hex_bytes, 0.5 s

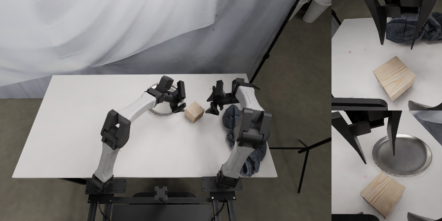R 229 851 493, -82 55 18, 23 2 97, 74. L 84 856 507, 82 56 10, 5 9 -99, 73. Camera 975, -1 88 48, 100 1 0

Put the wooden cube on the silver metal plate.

6237F496B80180080000064E8989D47CC7FA808009
